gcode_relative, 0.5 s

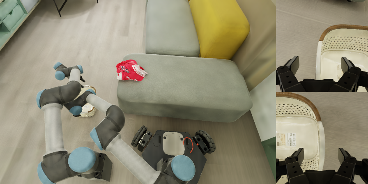R 439 513 187, 10 -11 -99, -98 -16 -8, 62. L 733 557 188, -7 -61 -79, -97 -15 20, 75. Camera -110 -14 1433, 54 2 -84, 7 -100 3

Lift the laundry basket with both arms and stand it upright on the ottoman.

T1 G91 G1 X-0.7 Y-0.2 Z-6.6 A0.1 B-0.1 C0.0 S0.4
T2 G91 G1 X0.0 Y-0.2 Z-6.5 A-0.1 B-0.1 C0.0 S8.2
